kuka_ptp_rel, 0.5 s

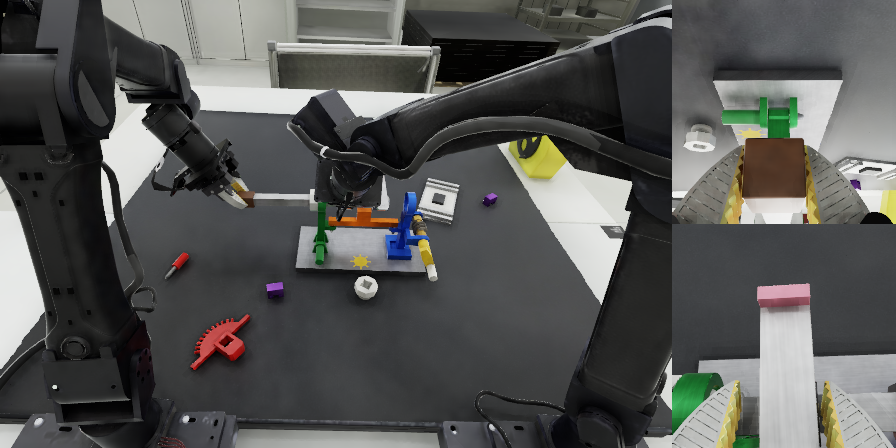R joints 50 104 71 -22 31 41, 361 20 154, 71 4 -70, 0 -100 -6, 32. L joints 8 113 85 -66 35 -84, 361 205 128, 0 -57 -82, 100 1 0, 22. Camera -155 38 522, 76 -1 -65, 2 -100 4

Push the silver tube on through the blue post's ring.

R: PTP_REL {A1 -0.05, A2 0.09, A3 0.01, A4 0.11, A5 -0.04, A6 -0.04}
R: GRIP(32.5)
L: PTP_REL {A1 -1.94, A2 -0.39, A3 -0.51, A4 1.41, A5 0.06, A6 -2.34}
L: GRIP(0.0)
